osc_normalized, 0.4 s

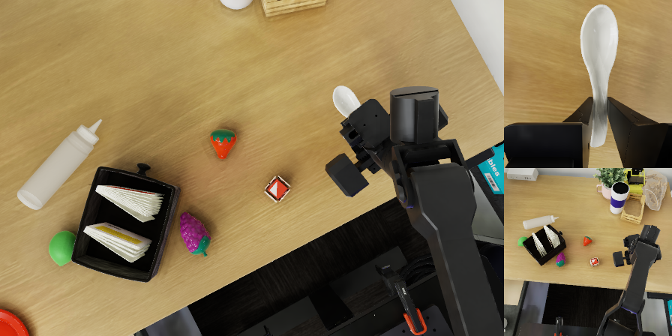R 478 -181 83, 39 -11 -91, 17 -97 19, 11. Camera 484 36 858, 5 -2 -100, -48 -88 0

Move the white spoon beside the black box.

[0.214, 0.594, 0.182, -0.002, -0.063, 0.108, 1.00]
